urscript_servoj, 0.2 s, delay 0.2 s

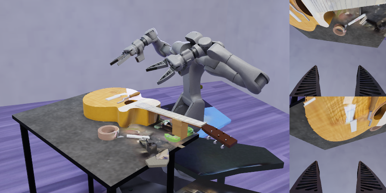R joints -119 -70 71 -151 -31 39 61, 449 -220 288, 86 23 -46, -14 97 22, 119. L joints 139 58 -108 -167 12 -21 -71, 367 270 331, 92 0 -40, -13 95 -29, 119. Camera 942 1755 796, -31 -89 -34, -94 33 0
servoj([-2.0781, -1.2165, 1.2404, -2.6377, -0.5345, 0.6788, 1.0568]) # right
rq_move(3) # right
servoj([2.4231, 1.0178, -1.8876, -2.9213, 0.2128, -0.3702, -1.2440]) # left
rq_move(2) # left

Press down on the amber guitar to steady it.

servoj([-1.9005, -1.3190, 0.8791, -2.4758, -0.7351, 0.8642, 0.9321]) # right
